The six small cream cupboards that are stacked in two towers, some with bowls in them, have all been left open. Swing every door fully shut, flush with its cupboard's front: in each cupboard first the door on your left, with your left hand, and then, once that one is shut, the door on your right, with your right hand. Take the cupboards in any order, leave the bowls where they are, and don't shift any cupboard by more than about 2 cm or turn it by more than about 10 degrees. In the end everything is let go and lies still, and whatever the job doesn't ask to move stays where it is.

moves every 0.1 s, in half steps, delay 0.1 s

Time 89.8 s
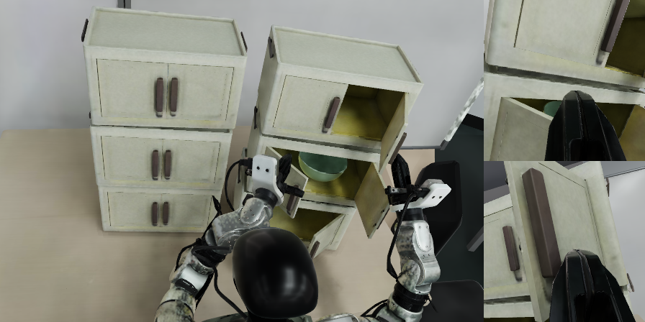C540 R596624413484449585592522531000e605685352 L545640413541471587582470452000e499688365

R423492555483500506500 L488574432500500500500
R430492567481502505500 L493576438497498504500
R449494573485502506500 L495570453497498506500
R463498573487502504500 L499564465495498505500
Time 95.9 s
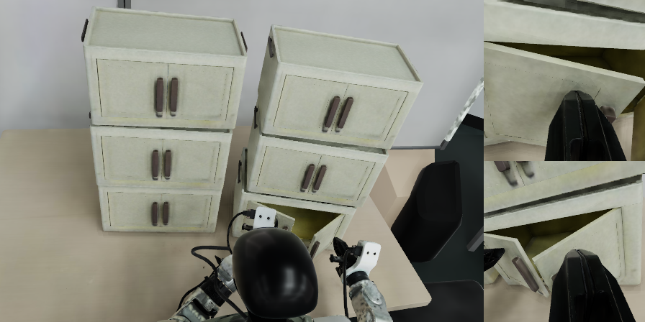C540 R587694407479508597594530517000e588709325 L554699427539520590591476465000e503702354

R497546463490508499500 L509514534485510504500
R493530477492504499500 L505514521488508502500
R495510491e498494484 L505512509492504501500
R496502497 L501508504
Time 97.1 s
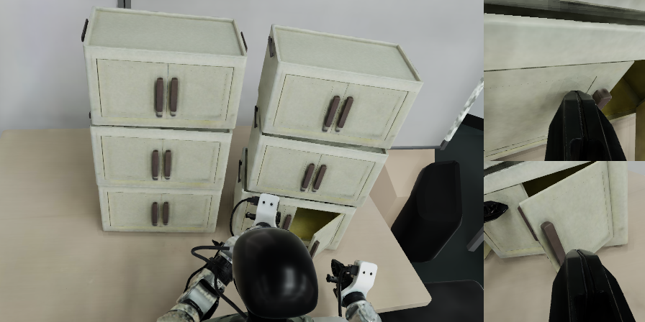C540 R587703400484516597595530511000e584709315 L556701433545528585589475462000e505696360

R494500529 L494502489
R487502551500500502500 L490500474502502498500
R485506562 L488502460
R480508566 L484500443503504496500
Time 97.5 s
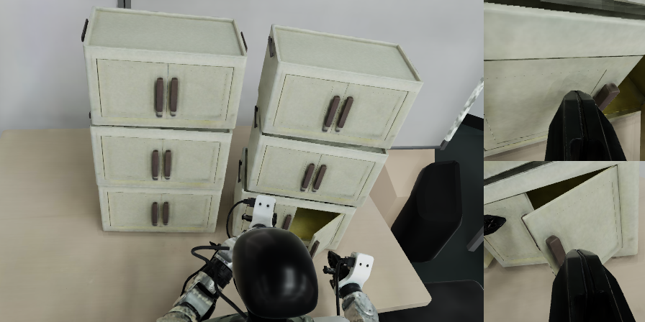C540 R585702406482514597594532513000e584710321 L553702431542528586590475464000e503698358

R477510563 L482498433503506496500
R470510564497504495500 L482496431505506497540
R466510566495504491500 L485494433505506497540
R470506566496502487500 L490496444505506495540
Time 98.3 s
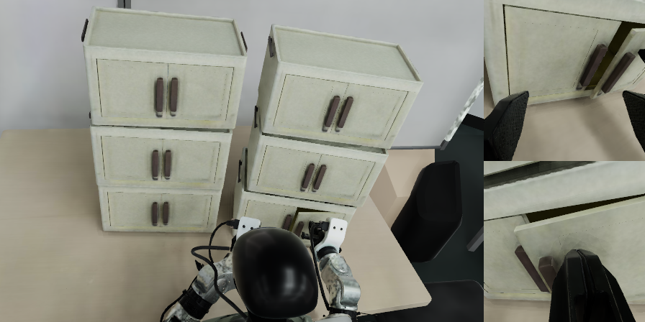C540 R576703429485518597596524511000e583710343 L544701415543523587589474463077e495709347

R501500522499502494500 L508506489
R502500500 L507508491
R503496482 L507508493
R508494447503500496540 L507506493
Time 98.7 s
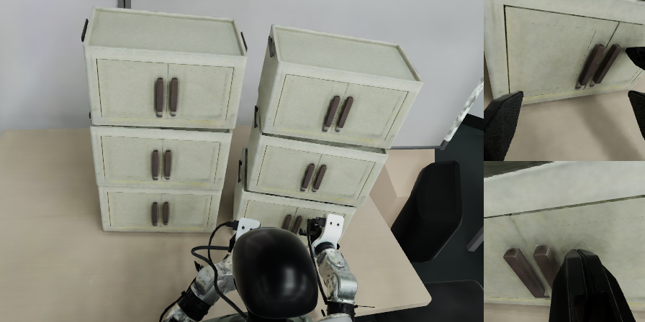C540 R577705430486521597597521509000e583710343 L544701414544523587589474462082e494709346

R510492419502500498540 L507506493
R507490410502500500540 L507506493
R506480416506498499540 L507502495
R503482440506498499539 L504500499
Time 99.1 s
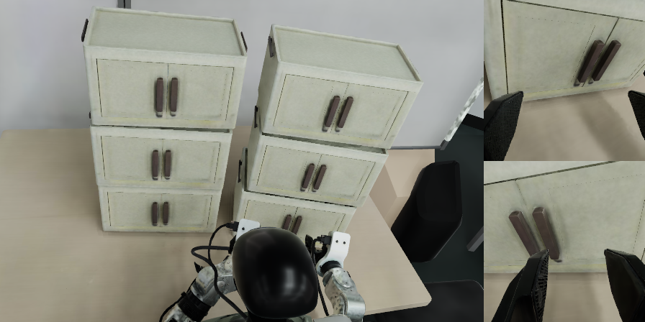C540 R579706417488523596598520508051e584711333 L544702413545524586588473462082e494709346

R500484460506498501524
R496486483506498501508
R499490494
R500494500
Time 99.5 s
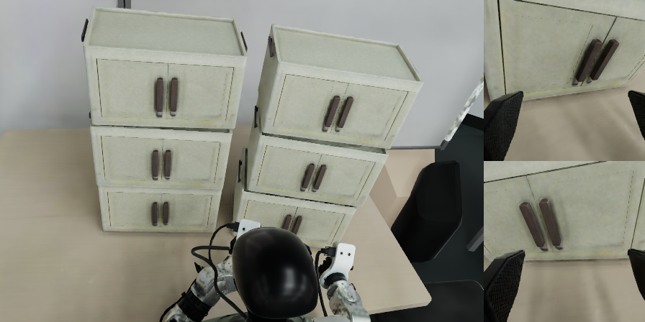C540 R579705410487522597598519509081e585711326 L545702413545524586588473461082e495709346

R500496500
R500496500
hold
hold
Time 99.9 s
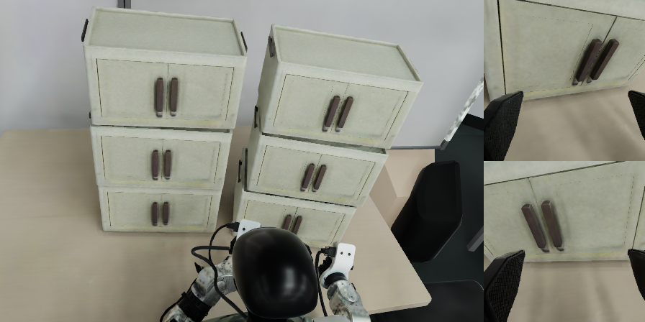C540 R579704410486521597598520510081e585711326 L545702413545524586588473461082e495709346

hold
hold
hold
hold
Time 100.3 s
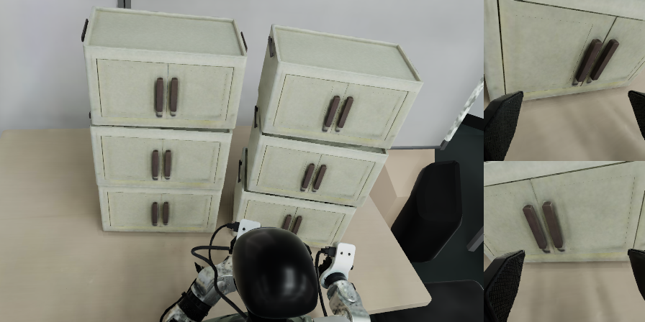C540 R579704410486520597598520510081e584711326 L545702413545524586588473461082e495709346

hold
hold
hold
hold
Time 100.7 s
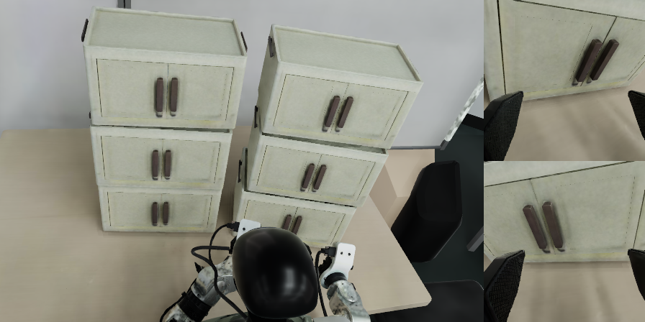C540 R579704410486520597598520510081e584711326 L545702413545524586588473461082e495709346

hold
hold
hold
hold
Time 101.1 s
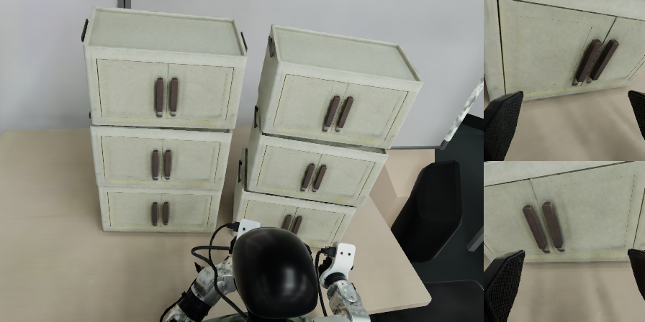C540 R579704410486520597598520510081e584711326 L545702413545524586588473461082e495709346

done
